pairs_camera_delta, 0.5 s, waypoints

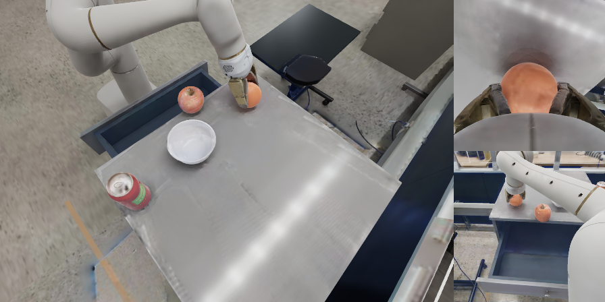R 70 -174 665, 36 59 72, 46 -79 41, 71. Camera 545, 1 -46 -89

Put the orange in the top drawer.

position x=-2 y=-12 z=-19 rotation rx=+0.2 ry=+0.4 rz=+0.1 grip=-40
